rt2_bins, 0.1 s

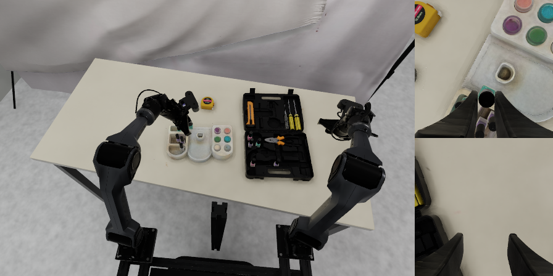R 379 -477 136, 33 -18 -93, -46 -89 1, 40. L 431 103 149, 27 -38 -89, -90 -41 -10, 14. Camera -132 15 962, 51 1 -86, 0 -100 -2

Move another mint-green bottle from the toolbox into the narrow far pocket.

0 128 128 128 128 128 128 153 132 136 127 128 127 128 255
